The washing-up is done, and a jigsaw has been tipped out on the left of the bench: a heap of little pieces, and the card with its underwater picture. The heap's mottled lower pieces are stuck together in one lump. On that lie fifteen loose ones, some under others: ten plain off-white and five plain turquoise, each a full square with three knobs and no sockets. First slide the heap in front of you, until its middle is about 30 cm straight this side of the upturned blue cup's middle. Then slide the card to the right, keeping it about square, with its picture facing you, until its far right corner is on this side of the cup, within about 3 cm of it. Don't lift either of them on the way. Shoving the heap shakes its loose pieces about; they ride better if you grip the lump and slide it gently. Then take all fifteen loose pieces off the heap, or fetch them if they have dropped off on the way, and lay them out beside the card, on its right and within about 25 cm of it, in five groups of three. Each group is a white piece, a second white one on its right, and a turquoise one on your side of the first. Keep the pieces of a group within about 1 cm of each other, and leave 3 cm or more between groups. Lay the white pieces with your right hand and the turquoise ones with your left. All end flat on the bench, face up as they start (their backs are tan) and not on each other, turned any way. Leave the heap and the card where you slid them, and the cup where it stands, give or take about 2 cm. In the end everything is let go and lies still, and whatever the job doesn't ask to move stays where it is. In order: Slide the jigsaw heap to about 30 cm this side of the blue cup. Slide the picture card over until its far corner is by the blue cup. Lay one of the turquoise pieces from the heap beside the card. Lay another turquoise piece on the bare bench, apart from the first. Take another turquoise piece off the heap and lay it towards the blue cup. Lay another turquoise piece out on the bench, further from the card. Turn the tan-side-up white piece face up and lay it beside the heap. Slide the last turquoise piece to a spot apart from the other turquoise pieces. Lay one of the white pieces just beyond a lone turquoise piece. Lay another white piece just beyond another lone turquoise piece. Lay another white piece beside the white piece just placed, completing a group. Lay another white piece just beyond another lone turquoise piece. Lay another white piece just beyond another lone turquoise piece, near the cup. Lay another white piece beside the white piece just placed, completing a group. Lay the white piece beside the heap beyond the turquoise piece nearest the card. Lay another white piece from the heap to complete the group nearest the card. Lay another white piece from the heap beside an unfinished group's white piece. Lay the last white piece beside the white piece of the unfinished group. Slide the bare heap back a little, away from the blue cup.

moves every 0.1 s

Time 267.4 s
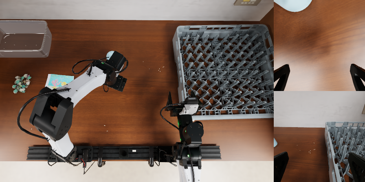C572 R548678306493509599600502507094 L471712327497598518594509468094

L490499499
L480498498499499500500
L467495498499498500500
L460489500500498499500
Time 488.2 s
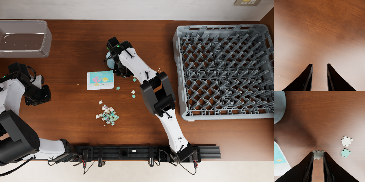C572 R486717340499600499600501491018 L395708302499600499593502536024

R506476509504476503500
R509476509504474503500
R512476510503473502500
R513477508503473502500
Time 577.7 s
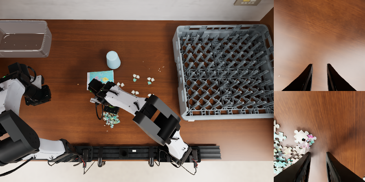C572 R475721298502600502527498596026 L395708302499600499593502536024

R499498490497499501500
R499498490497499502500
R499497497497499502500
R500495505497500502500
R496488513500500504500
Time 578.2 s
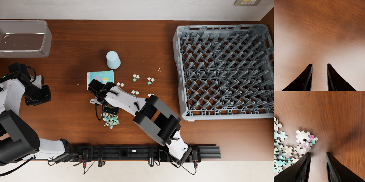C572 R475721297501600499526500596026 L395708302499600499593502536024

R493482521502499505500
R493474524503500505500
R492467525504500505500
R496468520504501504500
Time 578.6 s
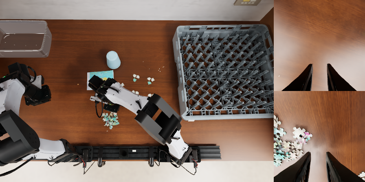C572 R475718299501600498527502596026 L395708302499600499593502536024

R499470518504502504500
R512467518504504504500
R522462520505505505500
R519464519506505506500
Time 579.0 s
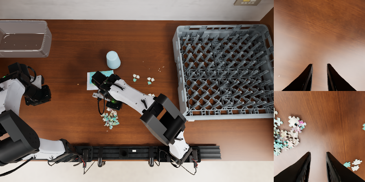C572 R480712301500600498531502595026 L395708302499600499593502536024

R527469514504504504500
R534476510503504502500
R534479509502504501500
R535478510503504502500
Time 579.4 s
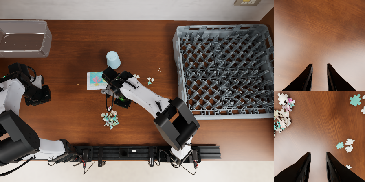C572 R490707302500600498536502593026 L395708302499600499593502536024

R537479510503503502500
R535482509503503501500
R537484509503503501500
R540486507503503501500
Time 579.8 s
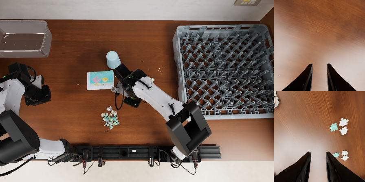C572 R499705302500600498540502592026 L395708302499600499593502536024

R537487507503503501500
R536486507503503501500
R533487507503502501500
R533488506503502500500
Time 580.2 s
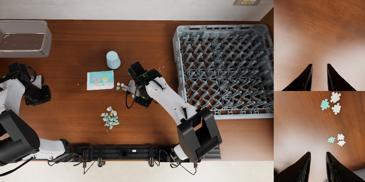C572 R513703302501600497546502589026 L395708302499600499593502536024

R526489506503501501500
R522490505503500501500
R520490505503500500500
R518490505503500500500
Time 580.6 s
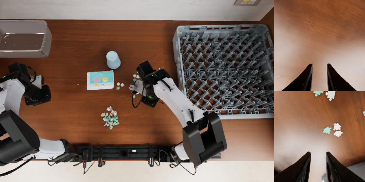C572 R519703302501600497547503588026 L395708302499600499593502536024

R516490506503500501500
R515491505503500501500
R514491505503500500500
R513491504503500500500
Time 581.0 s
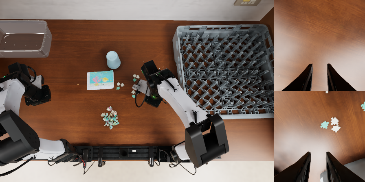C572 R522703302501600497548503588026 L395708302499600499593502536024

R513491505503500500500
R512491505503500501500
R509491505504499501500
R506491504504499501500
